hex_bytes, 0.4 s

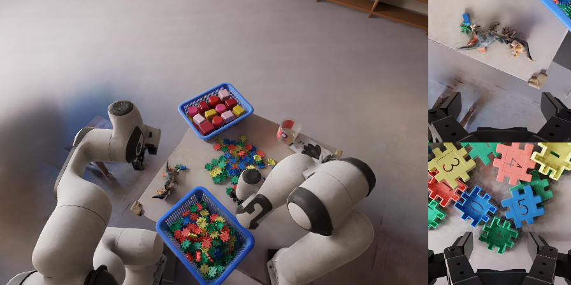R 150 1197 369, 0 100 -1, 86 0 -51, 60. L -263 908 464, -2 100 2, -8 2 -100, 85. Camera 1217, 1 86 51, 100 -1 0

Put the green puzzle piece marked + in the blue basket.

8037FC8008008008004CA800800800800800800004
